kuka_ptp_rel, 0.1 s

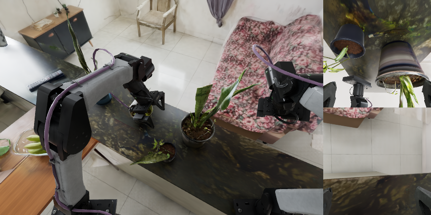R joints 0 81 67 -61 32 17, 288 -398 201, 23 -53 -82, -42 -81 41, 89. L joints -27 117 101 -75 31 -92, 306 57 159, -24 -45 -86, 90 -43 -3, 89. Camera -42 41 692, 59 0 -80, -1 -100 0

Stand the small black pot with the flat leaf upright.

R: GRIP(89.6)
L: PTP_REL {A1 0.05, A2 0.02, A3 -0.19, A4 -0.02, A5 -0.03, A6 0.30}
L: GRIP(89.5)
